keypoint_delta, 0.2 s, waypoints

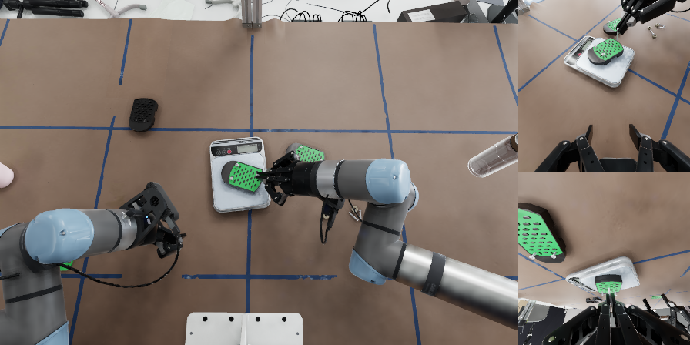R 16 694 235, -71 65 25, -35 -2 -94, 6. L -193 730 127, 30 93 22, 58 0 -81, 71. Camera 786, 1 94 33, 100 -1 0

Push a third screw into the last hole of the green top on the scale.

R500504500499501493503501505 L500500500498500504503500496
